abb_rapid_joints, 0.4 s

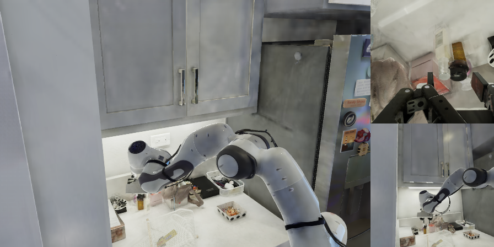R joints 15 37 0 -85 -35 137 72, 779 146 133, 41 -28 -87, 57 82 0, 54. Camera -325 714 851, 77 -56 -30, -59 -81 0
MoveAbsJ [15.4,36.5,0.0,-85.3,-34.8,136.9,71.5], vmax, fine, tool0;
g_MoveTo 54.1;

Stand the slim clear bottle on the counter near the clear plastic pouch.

MoveAbsJ [15.6,36.7,-0.4,-85.3,-35.4,137.0,72.0], vmax, fine, tool0;
g_MoveTo 53.9;
